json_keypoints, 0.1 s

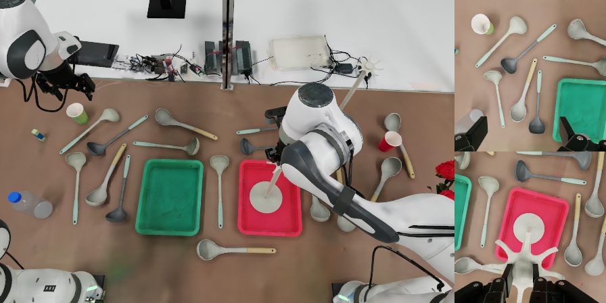R 391 -189 424, 1 -1 -100, 27 -96 1, 28. L 559 473 465, -2 2 -100, 8 -100 -2, 87. Camera 25 -16 1267, 42 0 -91, 4 -100 2
{"right": {"points": [389.1, -188.3, 543.6, 384.1, -166.0, 423.3, 397.3, -212.3, 423.8]}, "left": {"points": [561.3, 470.5, 585.4, 563.5, 419.2, 464.4, 554.8, 526.1, 466.5]}}

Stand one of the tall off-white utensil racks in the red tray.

{"right": {"points": [389.5, -188.6, 543.5, 387.6, -177.5, 423.4, 394.4, -201.3, 423.6]}}
